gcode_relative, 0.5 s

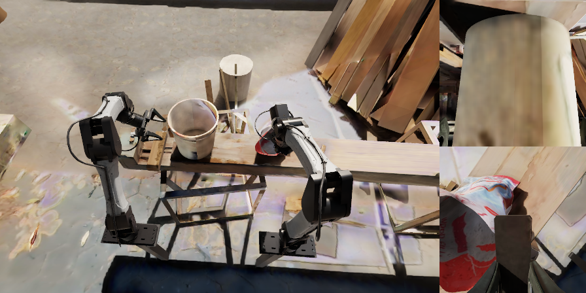R 351 -284 160, 36 -27 -90, -78 -61 -13, 23. L 425 247 122, 3 -84 -53, 100 3 1, 98. Camera -166 -48 925, 54 3 -84, 6 -100 1

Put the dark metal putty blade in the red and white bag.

T1 G91 G1 X10.0 Y27.9 Z-2.2 A-3.0 B-1.3 C5.6 S0.0
T2 G91 G1 X0.0 Y0.0 Z0.0 A0.0 B0.0 C0.0 S98.1
